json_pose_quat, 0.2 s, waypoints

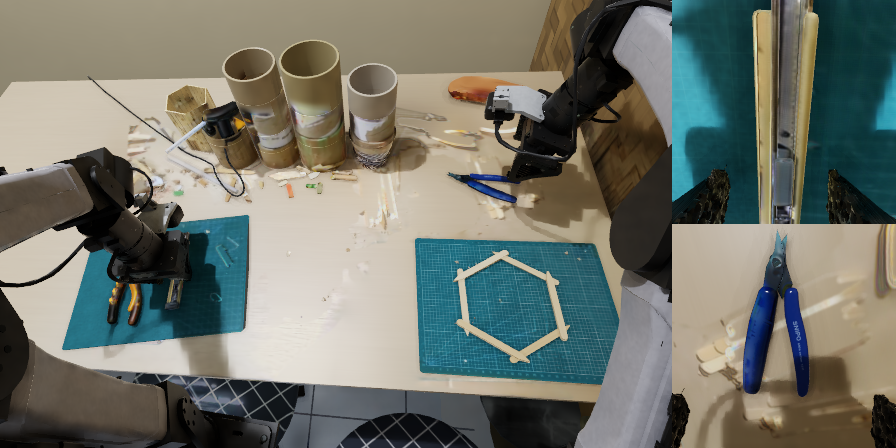R 478 -203 90, 6 25 -97, 98 -20 0, 89. L 228 351 21, 0 -1 -100, 22 -97 1, 50. Camera 44 2 572, 49 14 -86, 15 -99 -8
{"right": {"position": [0.478, -0.203, 0.090], "rotation": [0.080, -0.768, -0.627, -0.101], "gripper": 0.089}, "left": {"position": [0.228, 0.351, 0.021], "rotation": [0.005, 0.994, 0.112, -0.003], "gripper": 0.050}}

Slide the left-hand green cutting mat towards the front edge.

{"right": {"rotation": [0.079, -0.768, -0.627, -0.101], "gripper": 0.090}, "left": {"position": [0.226, 0.351, 0.023], "rotation": [0.003, 0.994, 0.112, -0.005]}}
